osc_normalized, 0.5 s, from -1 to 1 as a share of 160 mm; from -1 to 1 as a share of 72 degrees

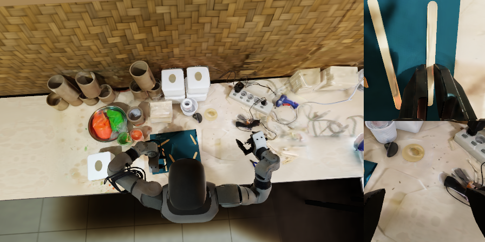R 241 -275 200, 74 33 -59, 38 -92 -4, 82. L 174 166 15, -18 0 -98, -4 100 1, 7. Camera 45 23 1089, 30 0 -95, -3 -100 -1

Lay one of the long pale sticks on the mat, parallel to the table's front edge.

[0.000, 0.000, 0.000, 0.000, 0.000, 0.000, -1.00, 0.018, -0.037, 0.129, 0.000, 0.000, 0.051, 1.00]
